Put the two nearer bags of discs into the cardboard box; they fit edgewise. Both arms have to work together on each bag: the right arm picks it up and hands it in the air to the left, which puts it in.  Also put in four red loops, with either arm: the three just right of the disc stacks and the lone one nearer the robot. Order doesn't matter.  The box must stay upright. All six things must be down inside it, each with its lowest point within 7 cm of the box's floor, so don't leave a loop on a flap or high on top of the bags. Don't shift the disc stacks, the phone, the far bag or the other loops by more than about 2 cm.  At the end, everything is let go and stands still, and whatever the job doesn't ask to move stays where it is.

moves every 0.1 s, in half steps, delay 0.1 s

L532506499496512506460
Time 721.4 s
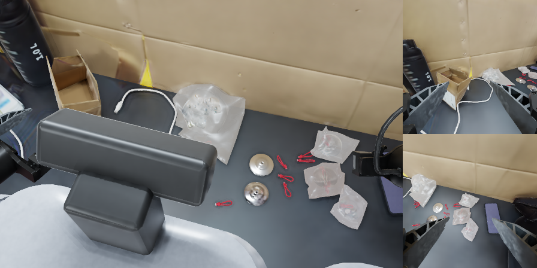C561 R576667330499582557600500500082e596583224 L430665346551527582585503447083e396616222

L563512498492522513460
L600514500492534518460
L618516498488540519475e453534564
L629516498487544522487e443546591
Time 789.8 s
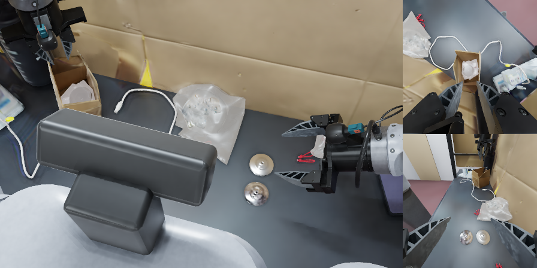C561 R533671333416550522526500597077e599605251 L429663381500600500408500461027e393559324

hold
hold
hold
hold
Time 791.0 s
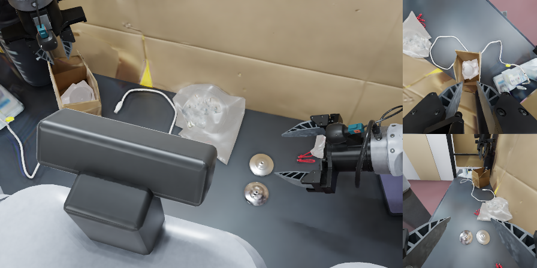C561 R533671333416550522526500597077e599605251 L429663381500600500408500461027e393559324

done
